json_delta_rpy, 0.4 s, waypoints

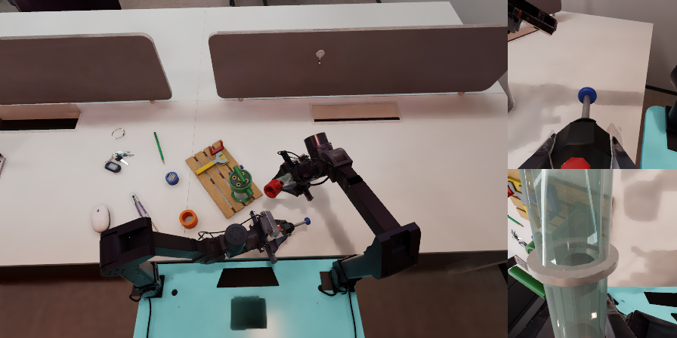R 272 -106 168, 7 68 -73, -70 -49 -52, 35. L 138 -120 122, 34 -91 -23, -93 -36 5, 42. Camera -112 -27 968, 48 0 -88, -3 -100 -1

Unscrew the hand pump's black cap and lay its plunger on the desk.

{"right": {"position": {"x": 1.4, "y": -2.8, "z": -2.7}, "rotation": {"roll": -0.9, "pitch": 0.0, "yaw": -0.2}, "grip": 0.00}, "left": {"position": {"x": 3.9, "y": -1.8, "z": -42.6}, "rotation": {"roll": -1.3, "pitch": -3.5, "yaw": -0.2}, "grip": 0.00}}
